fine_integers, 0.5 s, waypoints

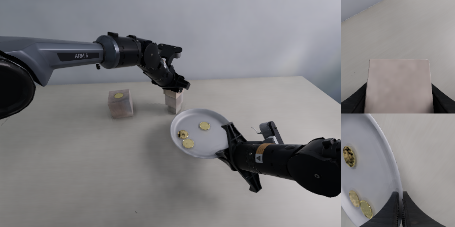R 245 -151 67, 55 34 -76, -66 -38 -65, 3. L 486 -23 129, 53 -35 -78, -56 -83 -1, 55. Camera 16 -16 443, 72 1 -69, -1 -100 -2
24483,-15100,6674,-21572,12359,-4398,254,48577,-2320,12871,26728,-8220,9535,5532

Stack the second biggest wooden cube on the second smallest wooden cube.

24469,-15088,6665,-21572,12366,-4396,0,49076,-2289,12702,26633,-8039,9732,1393
